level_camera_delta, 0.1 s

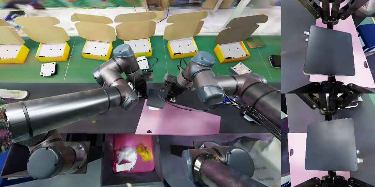R 151 640 229, -28 94 -19, 23 26 94, 0. L 28 643 248, 33 89 -32, -22 -26 -94, 0. Camera 750, 0 92 39, 100 0 0

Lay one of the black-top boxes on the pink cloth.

R520503492499500500499 L529504489499500498499
